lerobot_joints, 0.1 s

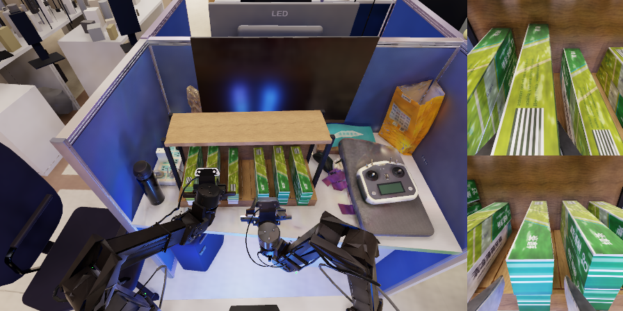R joints 53 113 37 72 56 4, 352 -54 115, 100 -1 -8, -1 -100 1, 58. L joints -34 85 44 20 -35 -10, 396 129 171, 94 -1 -35, -2 -100 -1, 34. Camera -84 36 849, 66 1 -75, -1 -100 -3
{"right_j1.pos": 53.3, "right_j2.pos": 113.1, "right_j3.pos": 36.8, "right_j4.pos": 71.5, "right_j5.pos": 55.7, "right_j6.pos": 4.4, "right_grip.pos": 66, "left_j1.pos": -34.3, "left_j2.pos": 85.1, "left_j3.pos": 44.4, "left_j4.pos": 20.0, "left_j5.pos": -35.4, "left_j6.pos": -10.0, "left_grip.pos": 39}

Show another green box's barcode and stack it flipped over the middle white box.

{"right_j1.pos": 49.3, "right_j2.pos": 115.4, "right_j3.pos": 41.2, "right_j4.pos": 69.5, "right_j5.pos": 51.0, "right_j6.pos": 4.4, "right_grip.pos": 66, "left_j1.pos": -34.0, "left_j2.pos": 86.3, "left_j3.pos": 43.8, "left_j4.pos": 21.4, "left_j5.pos": -35.3, "left_j6.pos": -10.3, "left_grip.pos": 0}
